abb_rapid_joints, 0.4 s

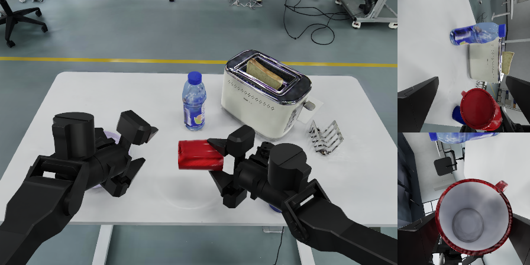R joints 33 69 27 28 -15 100, 289 -8 191, 65 72 -24, -33 -2 -95, 68. L joints -9 56 39 -16 23 -69, 302 135 204, 71 -50 -50, 33 -39 86, 86. Camera -25 28 669, 62 -1 -78, 0 -100 2
T_ROB_R: MoveAbsJ [32.7,69.0,26.9,27.5,-15.0,99.5], vmax, fine, tool0;
T_ROB_R: g_MoveTo 67.6;
T_ROB_L: MoveAbsJ [-9.0,56.0,39.1,-15.8,22.7,-68.6], vmax, fine, tool0;
T_ROB_L: g_MoveTo 85.7;

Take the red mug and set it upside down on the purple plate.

T_ROB_R: MoveAbsJ [32.9,68.9,27.2,27.1,-14.6,99.6], vmax, fine, tool0;
T_ROB_R: g_MoveTo 60.9;
T_ROB_L: MoveAbsJ [-19.4,36.0,19.6,0.9,24.8,-96.2], vmax, fine, tool0;
T_ROB_L: g_MoveTo 85.5;
